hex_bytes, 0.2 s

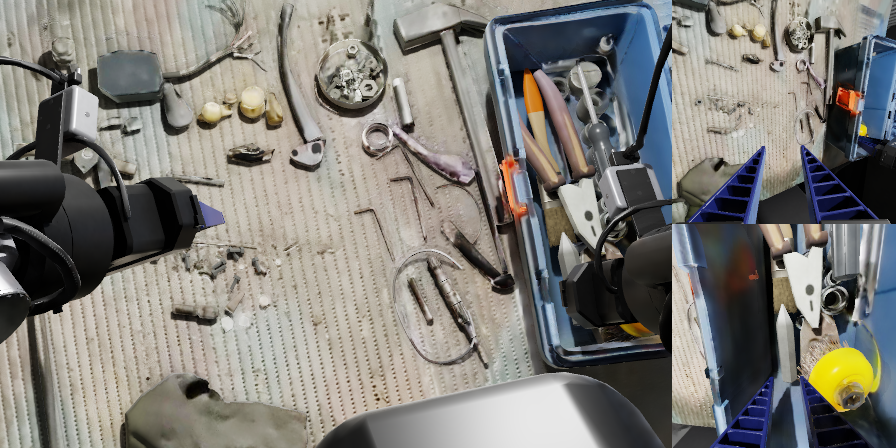R 239 995 125, -19 98 11, 98 17 14, 28. L -114 863 172, 45 85 28, 84 -51 19, 37. Camera 1081, 0 98 20, 100 0 0

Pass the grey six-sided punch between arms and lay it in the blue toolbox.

85B7EB6AE800800800B8F800800800800800800A50
